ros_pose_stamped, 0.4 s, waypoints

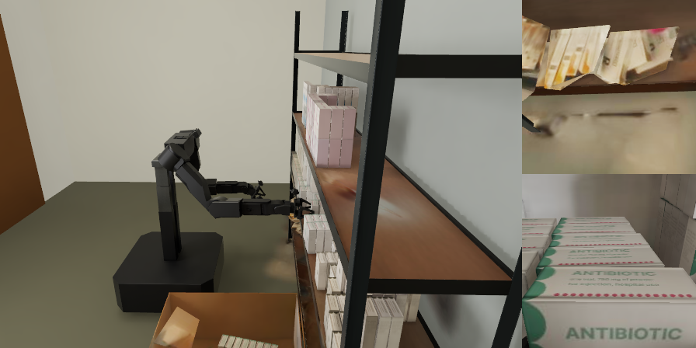R 849 -357 89, 100 -9 -1, -9 -100 1, 76. L 599 277 -138, 83 11 -55, 4 -99 -13, 99. Base. Camera 620 -1938 854, -2 94 -34, 100 2 0
right_pose: {position: {x: 0.8489, y: -0.3568, z: 0.0893}, orientation: {x: 0.711, y: -0.030, z: 0.702, w: 0.033}}
right_gripper: {position: 0.0760}
left_pose: {position: {x: 0.5995, y: 0.2768, z: -0.1380}, orientation: {x: -0.880, y: 0.014, z: -0.470, w: 0.069}}
left_gripper: {position: 0.0993}
base: {forward: 0.0000, left: 0.0000, turn_left: 0.000}

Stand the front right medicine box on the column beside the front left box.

right_pose: {position: {x: 0.7882, y: -0.3095, z: 0.2123}, orientation: {x: 0.721, y: -0.018, z: 0.692, w: 0.014}}
right_gripper: {position: 0.0710}
base: {forward: 0.0000, left: 0.0000, turn_left: -0.001}
